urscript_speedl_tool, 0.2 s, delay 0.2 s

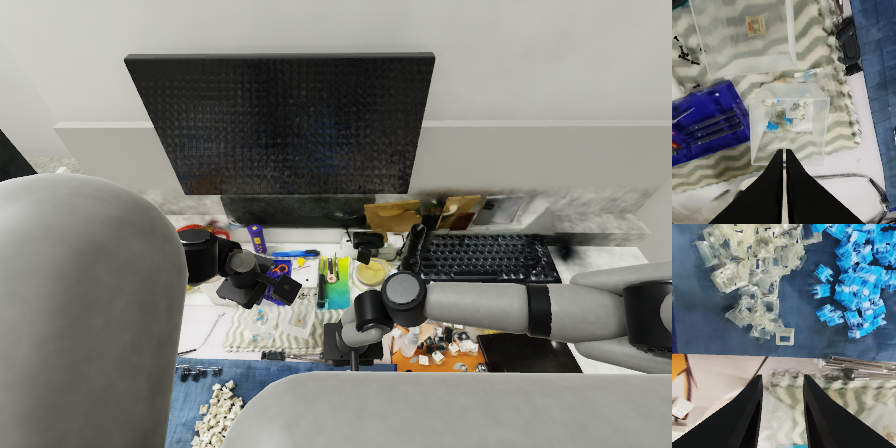R 27 653 242, 0 100 1, -100 0 -2, 25. L -167 610 346, 5 100 0, -38 2 -93, 2. Base. Camera 715, 0 74 68, 100 0 0

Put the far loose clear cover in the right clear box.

speedl(in_tool([0.004, 0.002, 0.024, 0.00, 0.00, 0.00]), a=5) # right
rq_move(179) # right
speedl(in_tool([0.009, -0.002, 0.006, -0.01, -0.06, 0.07]), a=5) # left
rq_move(255) # left
set_base([0.000, 0.000, 0.00])
